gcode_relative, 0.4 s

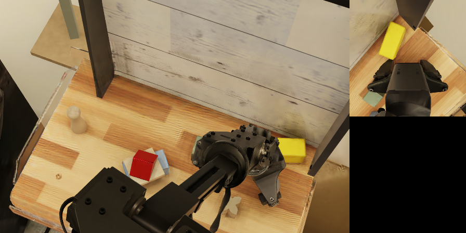R 330 -102 23, 17 -20 -96, -74 -68 1, 56. Camera 61 -79 771, 38 15 -91, 37 -93 0

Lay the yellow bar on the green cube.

G91 G1 X0.5 Y7.9 Z0.7 A-0.8 B-0.5 C-2.1 S56.0
